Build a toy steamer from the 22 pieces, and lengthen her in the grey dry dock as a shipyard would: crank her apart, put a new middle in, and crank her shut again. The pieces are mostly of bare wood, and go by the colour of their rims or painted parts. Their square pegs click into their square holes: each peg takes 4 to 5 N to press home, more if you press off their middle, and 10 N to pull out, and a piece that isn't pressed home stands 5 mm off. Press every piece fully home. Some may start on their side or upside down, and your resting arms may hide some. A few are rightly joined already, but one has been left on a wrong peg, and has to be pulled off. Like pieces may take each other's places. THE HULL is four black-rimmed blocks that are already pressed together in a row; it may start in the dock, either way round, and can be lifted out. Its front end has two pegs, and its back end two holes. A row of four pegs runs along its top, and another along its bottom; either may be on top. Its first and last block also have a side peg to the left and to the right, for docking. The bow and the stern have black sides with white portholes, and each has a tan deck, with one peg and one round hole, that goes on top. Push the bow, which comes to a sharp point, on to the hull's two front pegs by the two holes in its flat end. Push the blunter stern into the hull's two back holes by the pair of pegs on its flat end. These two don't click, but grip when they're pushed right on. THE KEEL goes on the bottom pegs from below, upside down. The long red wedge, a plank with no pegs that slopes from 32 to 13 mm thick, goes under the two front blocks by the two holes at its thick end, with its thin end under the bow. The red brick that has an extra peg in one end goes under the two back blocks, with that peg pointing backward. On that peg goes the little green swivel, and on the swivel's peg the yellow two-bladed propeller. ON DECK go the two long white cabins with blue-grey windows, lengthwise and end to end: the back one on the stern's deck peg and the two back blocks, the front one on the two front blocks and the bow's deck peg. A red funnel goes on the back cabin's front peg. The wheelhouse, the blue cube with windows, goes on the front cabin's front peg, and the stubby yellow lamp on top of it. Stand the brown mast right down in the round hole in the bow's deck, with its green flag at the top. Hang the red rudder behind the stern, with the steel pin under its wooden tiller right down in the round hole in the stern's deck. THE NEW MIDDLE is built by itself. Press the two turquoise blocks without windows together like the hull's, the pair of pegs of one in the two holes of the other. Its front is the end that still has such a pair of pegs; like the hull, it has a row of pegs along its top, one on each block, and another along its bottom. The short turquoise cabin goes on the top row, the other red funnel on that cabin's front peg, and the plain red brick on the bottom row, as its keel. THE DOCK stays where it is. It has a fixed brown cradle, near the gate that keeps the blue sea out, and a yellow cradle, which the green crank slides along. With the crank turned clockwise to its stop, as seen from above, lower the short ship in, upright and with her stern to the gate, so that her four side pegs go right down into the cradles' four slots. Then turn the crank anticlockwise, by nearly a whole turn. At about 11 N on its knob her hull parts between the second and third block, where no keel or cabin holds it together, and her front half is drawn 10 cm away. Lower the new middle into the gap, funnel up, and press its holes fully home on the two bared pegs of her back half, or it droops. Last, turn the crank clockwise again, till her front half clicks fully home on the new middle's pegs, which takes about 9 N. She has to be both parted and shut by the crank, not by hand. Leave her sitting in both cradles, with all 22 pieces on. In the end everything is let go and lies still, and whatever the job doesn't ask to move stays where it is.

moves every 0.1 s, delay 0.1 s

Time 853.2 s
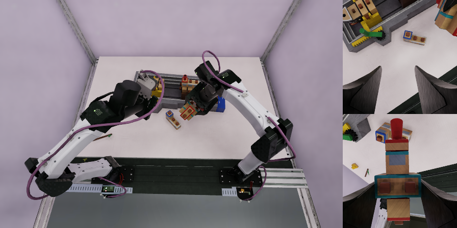C561 R515688359477594524574533442063 L466667353540560569583508444053

R493492528522495489490 L459526499486488502500
R493493528522495489490 L461526500486489502500
R492494528522495489490 L462527500486490501500
R493493529522496489490 L462528500486490501500
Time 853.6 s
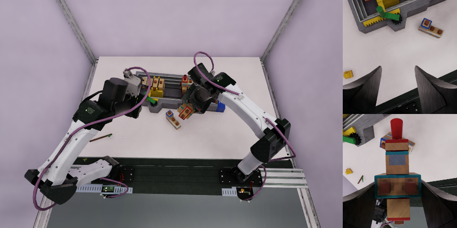C561 R512688362483591537582534453063 L452673355528567569591504459053

R494494529521496489490 L464527499487491501500
R494496529522496488490 L465526499488492501500
R494497529522496487490 L465526499488492501500
R494498527521497488490 L468525500489494501500
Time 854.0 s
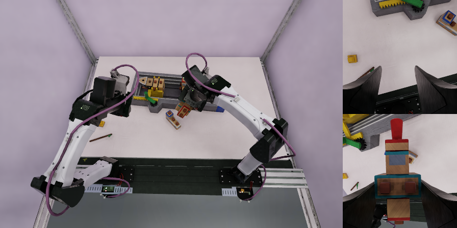C561 R509687365488586550588533465063 L438679357516574565596502473053

R494499528523496486490 L469526500488494501500
R494499530525496485490 L469527501488494500500
R492498532528495484490 L475525501489496500500
R491495533529495484490 L482522500490498499500
